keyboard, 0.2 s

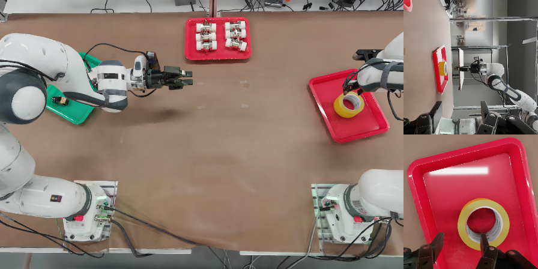R 611 911 486, 3 100 2, 100 -3 -2, 52. L -64 819 507, 100 1 1, 1 -100 0, 52. Camera 1047, -2 95 32, 100 2 0

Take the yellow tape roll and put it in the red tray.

R> w1 L> x1
